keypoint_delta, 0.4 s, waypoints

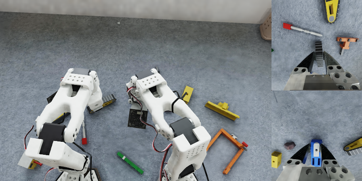R 22 522 194, 1 100 -1, -99 1 16, 14. L -97 514 201, 1 100 1, -49 -1 87, 15. Camera 553, 3 91 41, 100 -3 0

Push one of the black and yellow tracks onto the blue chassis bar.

R500500500486500502513500498 L514468512509499489492499516
